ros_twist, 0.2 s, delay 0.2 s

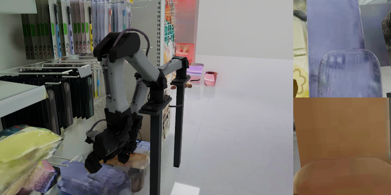R 191 189 145, 30 -1 -95, 6 -100 3, 58. L 149 480 332, 62 -8 -78, -10 -99 3, 93. Camera -298 1091 848, 35 -88 -33, -93 -37 0

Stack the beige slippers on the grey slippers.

right_twist: {linear: {x: -0.001, y: -0.001, z: -0.018}, angular: {x: 0.00, y: 0.00, z: 0.00}}
right_gripper: {position: 0.017}
left_twist: {linear: {x: 0.000, y: 0.000, z: 0.000}, angular: {x: 0.00, y: 0.00, z: 0.00}}
left_gripper: {position: 0.094}
